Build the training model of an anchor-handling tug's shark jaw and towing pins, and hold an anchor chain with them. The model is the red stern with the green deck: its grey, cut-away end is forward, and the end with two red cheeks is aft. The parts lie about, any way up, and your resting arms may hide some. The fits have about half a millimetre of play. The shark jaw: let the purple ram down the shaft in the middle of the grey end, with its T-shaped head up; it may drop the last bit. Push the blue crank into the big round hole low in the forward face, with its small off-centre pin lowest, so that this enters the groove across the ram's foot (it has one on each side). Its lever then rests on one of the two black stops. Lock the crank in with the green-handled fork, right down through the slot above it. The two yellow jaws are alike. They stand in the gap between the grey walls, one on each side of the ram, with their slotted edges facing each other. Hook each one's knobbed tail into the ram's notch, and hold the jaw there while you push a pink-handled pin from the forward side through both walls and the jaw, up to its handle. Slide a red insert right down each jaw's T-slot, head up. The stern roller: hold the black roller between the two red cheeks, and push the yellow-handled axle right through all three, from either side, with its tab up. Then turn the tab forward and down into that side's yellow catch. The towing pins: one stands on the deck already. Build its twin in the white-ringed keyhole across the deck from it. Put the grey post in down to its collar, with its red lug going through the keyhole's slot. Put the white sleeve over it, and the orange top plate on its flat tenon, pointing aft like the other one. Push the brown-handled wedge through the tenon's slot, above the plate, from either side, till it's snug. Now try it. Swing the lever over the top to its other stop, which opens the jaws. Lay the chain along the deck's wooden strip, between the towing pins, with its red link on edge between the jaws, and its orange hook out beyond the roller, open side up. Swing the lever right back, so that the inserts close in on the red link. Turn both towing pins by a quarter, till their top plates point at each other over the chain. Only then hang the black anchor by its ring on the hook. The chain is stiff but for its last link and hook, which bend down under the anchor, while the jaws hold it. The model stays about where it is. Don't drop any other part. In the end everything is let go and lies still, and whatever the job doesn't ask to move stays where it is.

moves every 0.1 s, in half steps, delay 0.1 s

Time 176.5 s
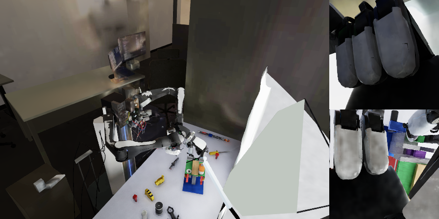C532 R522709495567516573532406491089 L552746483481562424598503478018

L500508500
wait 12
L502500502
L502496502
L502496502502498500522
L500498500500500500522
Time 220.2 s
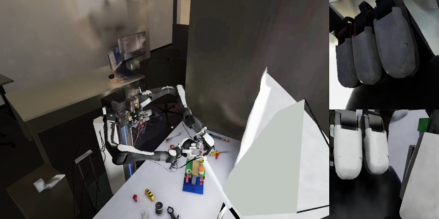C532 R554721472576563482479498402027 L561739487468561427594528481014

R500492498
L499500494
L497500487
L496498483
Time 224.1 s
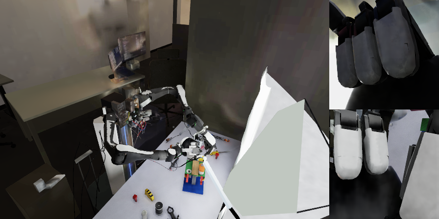C532 R554720472576562482479498402027 L563735487466561428594528480028

L514490509
L505498503
hold
hold
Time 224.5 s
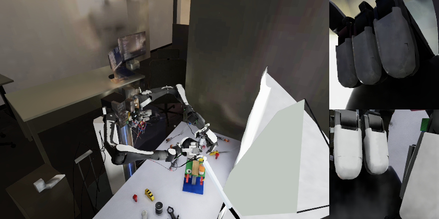C532 R554720472576562482479498402027 L565733489468560427594528481028

R489492504 L500498518497500493500
R478484507 L499498534497502487500
R461492512 L486516556500502482500
R453504508500500502500 L479530569499496477500
R458512505 L478532561504500480500
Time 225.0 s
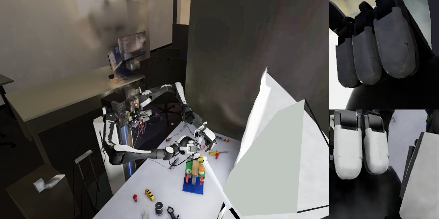C532 R549718474577562482479498402027 L564734494474559424596519481028

R465510502 L480534563506508481500
R469508503 L482534564500510480500
R473506502 L485536566506512481500
R483506502 L493536568508518481500
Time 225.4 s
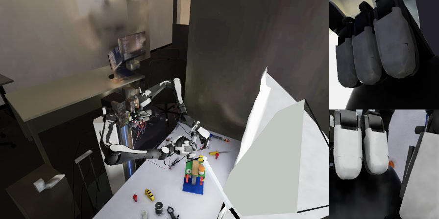C532 R543720475576563482479497402027 L559740504478560423597508478028

R492502498 L501536570504522480500
L505530562508520483500
L513528562510524484500
L520526566505530487500
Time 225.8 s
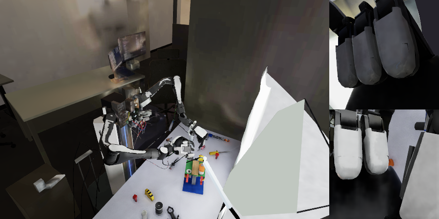C532 R542720475576563482479497402027 L557746514474563427594501467028

L522526560509524488500
L530526560509526488500
L533526556503530495500
L530526552508524493500
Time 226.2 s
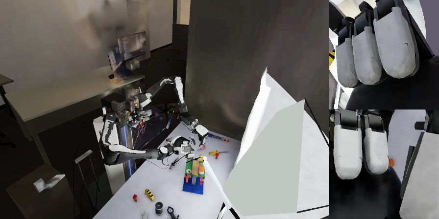C532 R542720475575563482479497402027 L561749525463563432586496450028

L534524549507524495500
L540518550502526500500
L545524555507526497500
L549522548507522497500
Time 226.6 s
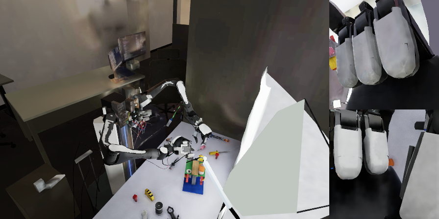C532 R541720475575563482479497402027 L567753534453564440577497436028

L541520536504518501500
L534520530504514501500
L527518526502512502500
L522516521502510502500
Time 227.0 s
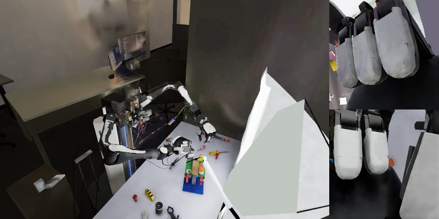C532 R541720475575563482479497402027 L575755540446564446570499429028

L515514516502508500500
L508514510502506498500
L505516507500506500500
L505516507500506500500
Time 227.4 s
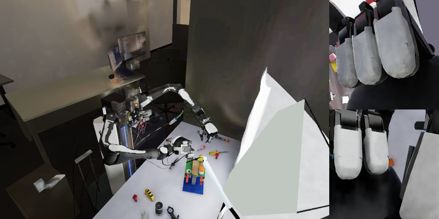C532 R541720475575563482479497402027 L578757543443565449567500426028

L507518508500508500500
L505516507500508500500
L505514505
L499510504
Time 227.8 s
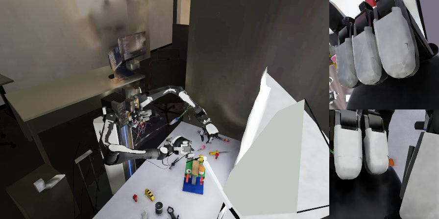C532 R541720475575563482479497402027 L579759544441564451564500423028

L498506502
hold
hold
hold
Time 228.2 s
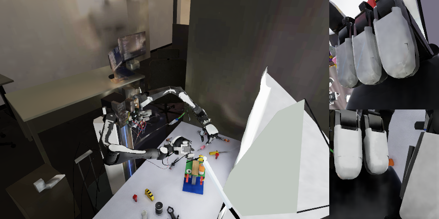C532 R541720475575563482479497402027 L579760544441564451563500423028

hold
L498516502502496500500
L496530501502492500500
L492534498500492502500
L490526498499494504500
L495524497500494502500
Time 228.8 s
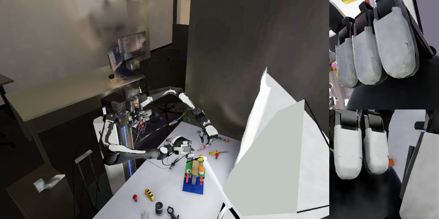C532 R541720475575563482479497402027 L579764544443565450566500425028

L498520498
L499518496498494500500
L499516496
L499516496
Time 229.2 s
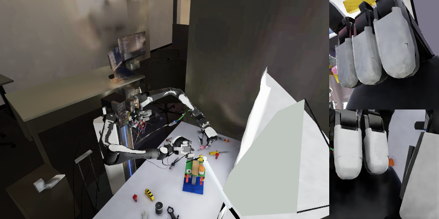C532 R541720475575563482479497402027 L578768543444564448568500427028

L497518497
L498512498
L498506498500498500471
L502502498500498500471
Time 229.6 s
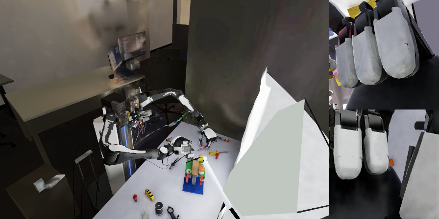C532 R541720475575563482479497402027 L578771543444564447569500427024

L503500497500500500483
L501498496500500500489
L500498498500500500489
L500498500500500500489
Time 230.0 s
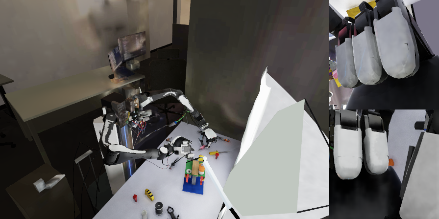C532 R541720475575563482479497402027 L578771543445565447569500428014

L500500500
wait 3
R498500502495496495540 L500484502500498500490
R495500503492492492540 L501468504500496498490
R489504506488486489540 L494448490497486493490
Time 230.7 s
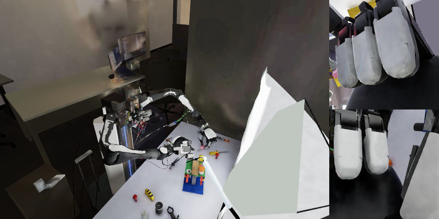C532 R541720475577561482480496402043 L578770543445564447569500428014

R486502509485480484540 L486434479494478490490
R489504504490486492533 L482446478493482496490
R492504500491490494522 L475452472495484497490
R491502502488488489514 L469452465495480493490
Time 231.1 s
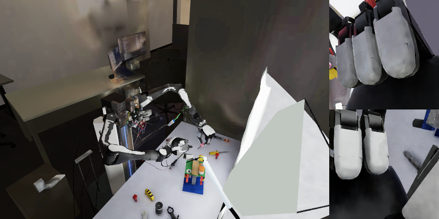C532 R539720478583553486490490401079 L575762540453565440576495435014

R489502506487484487509 L455446453493480496490
R491504502493490492506 L468462468494486501490
R492504500493490492505 L470464469494486499490
R491502502488486489505 L465462462497484495490
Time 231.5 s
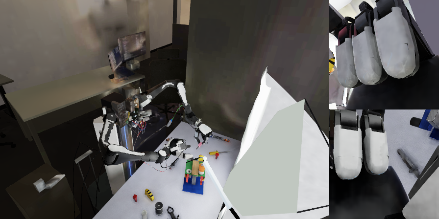C532 R537720479589545491498483401088 L569754533464566434583490445014

R489504504486484489500 L450456446493482496490
R494502499491492494500 L465470464494488501490
R492502498491492494500 L465472464494486501490
R491500502488486489500 L466470460495482495490
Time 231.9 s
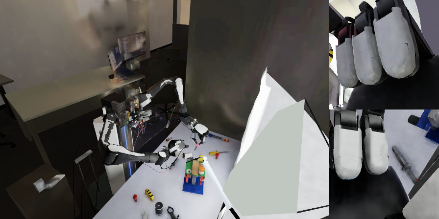C532 R535720480592539496505476403089 L563748526474566430587486453014

R489502506488484487500 L453460443491482496490
R494504501493492492500 L464474459492490500490
R493504505491490494500 L462478457491488502490
R490502510488484489500 L463480453495482497490
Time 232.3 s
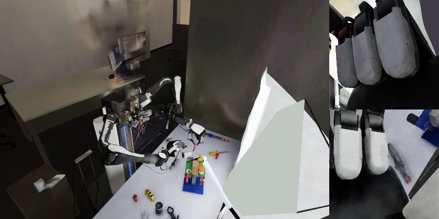C532 R533720481595532501512469406089 L557743518483566426591481463014

R489500512487482487500 L453474436490480498490
R488500510485480484500 L449486434490482500490
R487498513482476480500 L457492435490484500490
R485500513480476479500 L473498453494490501490
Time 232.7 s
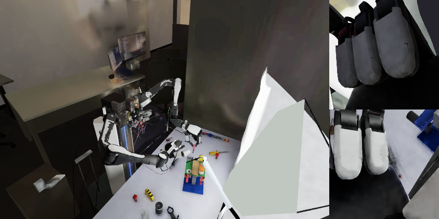C532 R530720484597522511520457412089 L552739509498564423594475476014

R485500513480476481500 L485502468496496501490
R485498513482476482500 L492504482
R485498513482474480500 L497500487
R485500513480474479500 L498500491
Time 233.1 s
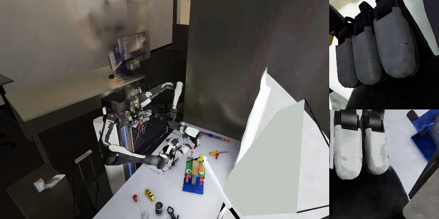C532 R526720487596511526528442423089 L548739503500562422595475479014

R485500511480476481500 L499500496
R485498513480476479500
R485498513480476479500
R485498513482476482500
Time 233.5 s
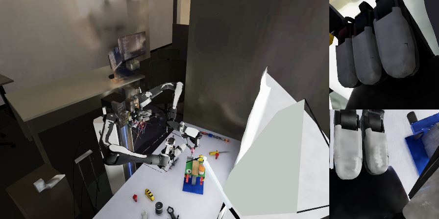C532 R522720489591502542531428438089 L548739502500562422595475479014

R487496513482474480500
R484496517480474479500
R484498519480474479500
R482496518480474479500
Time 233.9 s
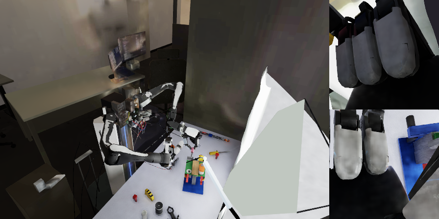C532 R519720492581497558529416454089 L548739502500562422595475480014

R482496518482474480500
R482496518482474480500
R484496517480474479500
R484496517480476479500
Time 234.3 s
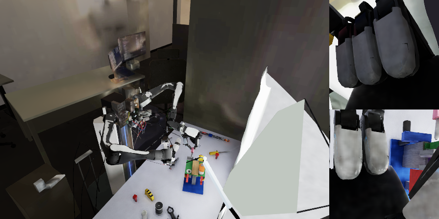C532 R515720495569495572523407471089 L548739502500562422595475480014

R486496517483478482500
R489496514488484487500
R489496512490486490500
R487496512488484487500
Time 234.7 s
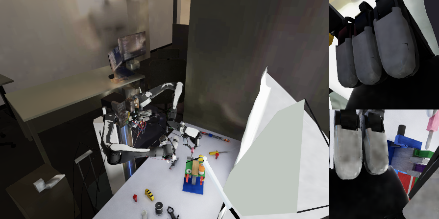C532 R512720497559496581515403484089 L548739502500562422595475480014

R489498512488484487500
R492496510490486490500
R492498510492488492500
R496498507495492495500
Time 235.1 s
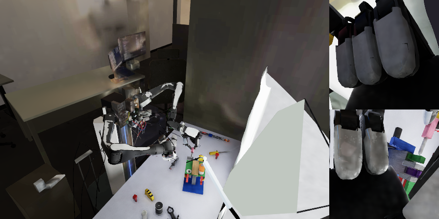C532 R510720498550498586509401492089 L548739502500562422595475480014

R499498506
hold
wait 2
L499500496498498498490
L498500491499496496490
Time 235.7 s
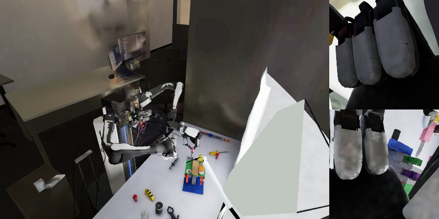C532 R510719499548498588508401494089 L548739502500562422595475480014

L496502489499496496490
L495502487497496497490
L494502489
L494500489498498498490
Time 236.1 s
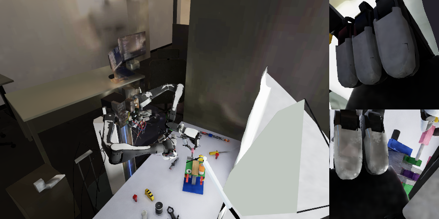C532 R510719499548498588508400494089 L548739501504561421594471483014

L496500489
L496500489
L496500491
L498500491
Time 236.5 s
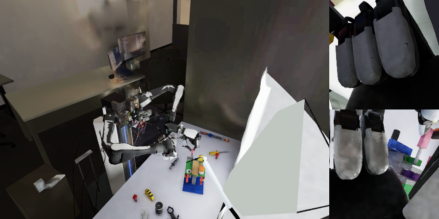C532 R510719499548498588508400494089 L547739499506561421594470484014

L499500494
hold
hold
hold
